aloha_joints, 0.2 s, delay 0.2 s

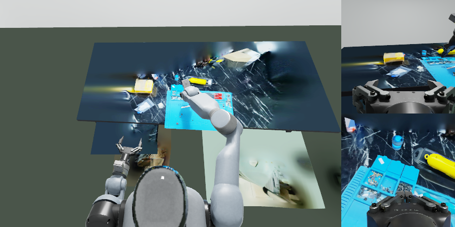R joints 28 80 -101 44 124 -26 14, 788 -115 38, 57 6 -82, 29 -95 13, 2. L joints 98 -81 -35 -129 -8 15 7, 424 207 130, 95 -15 -26, -16 -99 -2, 103. Camera -26 -32 1286, 46 1 -89, 0 -100 -1
[1.703, -1.409, -0.609, -2.249, -0.140, 0.263, 0.118, 1.00, 0.488, 1.400, -1.763, 0.767, 2.170, -0.450, 0.241, 0.02]

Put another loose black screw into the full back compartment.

[1.703, -1.409, -0.609, -2.249, -0.140, 0.263, 0.118, 1.00, 0.450, 1.420, -1.769, 0.708, 2.130, -0.409, 0.203, 0.01]
